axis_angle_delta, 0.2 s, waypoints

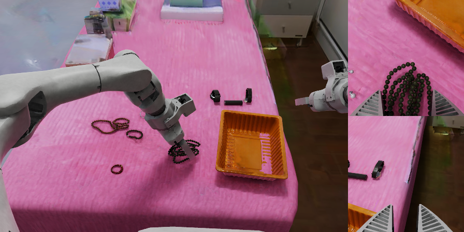R 712 -358 153, 70 12 -71, 18 -98 1, 35. L 594 30 43, 21 -31 -93, -83 -56 0, 72. Camera -57 21 805, 72 5 -69, 5 -100 -2

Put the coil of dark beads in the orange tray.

right position: 0.0 0.0 0.0; rotation: 0.40 0.86 -0.30 0.1; gripper: 3.8
left position: -0.1 -0.5 3.8; rotation: -0.92 -0.02 -0.40 0.2; gripper: 6.9
